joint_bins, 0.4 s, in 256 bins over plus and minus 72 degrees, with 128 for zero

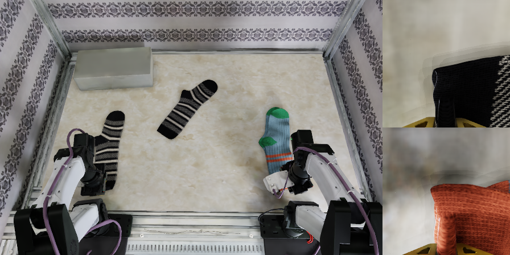R joints -1 62 29 -57 0 -111, 131 -313 32, -1 -1 -100, 95 31 -1, 9. L joints 11 59 27 -58 2 -86, 119 317 30, -1 -2 -100, 100 7 -1, 10. Camera -176 -5 966, 49 2 -87, 1 -100 -2

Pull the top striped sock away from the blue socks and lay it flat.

127 128 128 128 127 127 0 127 128 128 128 128 127 55
